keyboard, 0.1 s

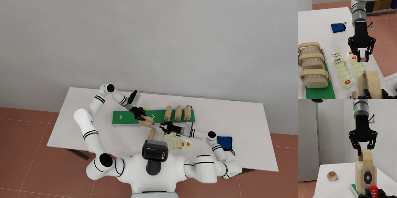R 66 1135 425, -92 20 33, 34 -1 94, 17. L -52 1080 465, 61 76 -21, -32 0 -95, 22. Camera 1398, -2 87 49, 100 2 0

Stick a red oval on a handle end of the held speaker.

R> a2 r2 w1 x7 L> x22
